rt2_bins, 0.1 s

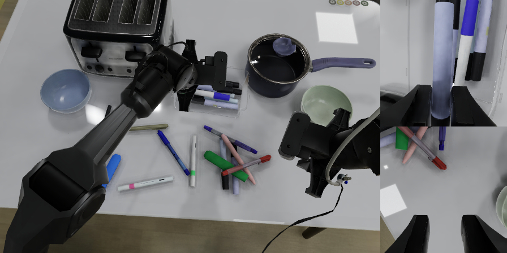R 293 -237 183, 24 5 -97, 90 -38 20, 26. L 508 -12 115, 49 -20 -85, -85 9 -51, 14. Camera 111 -14 692, 42 1 -91, 3 -100 0

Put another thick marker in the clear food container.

0 128 128 128 128 128 128 177 131 127 123 128 127 128 255
